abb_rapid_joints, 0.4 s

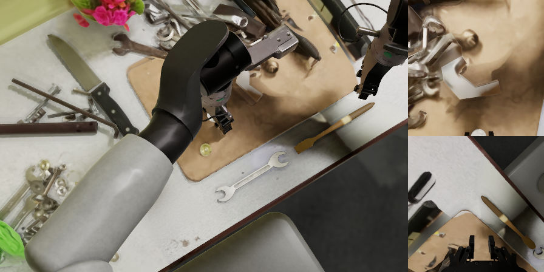R joints 123 77 -139 -113 -125 -68 -33, 320 -357 90, 0 0 -100, -71 70 0, 22. L joints -75 -11 96 -53 -23 68 -55, 420 -109 17, 0 -2 -100, -99 -11 0, 30. Camera 188 49 941, 21 -13 -97, -51 -86 0
T_ROB_R: MoveAbsJ [123.1,77.5,-139.5,-112.7,-124.7,-68.2,-33.1], vmax, fine, tool0;
T_ROB_R: g_MoveTo 21.9;
T_ROB_L: MoveAbsJ [-75.2,-10.8,96.2,-53.1,-23.2,68.2,-55.0], vmax, fine, tool0;
T_ROB_L: g_MoveTo 30.5;

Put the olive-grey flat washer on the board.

T_ROB_L: MoveAbsJ [-81.6,-10.9,101.2,-54.7,-35.2,68.2,-51.7], vmax, fine, tool0;
T_ROB_L: g_MoveTo 30.3;
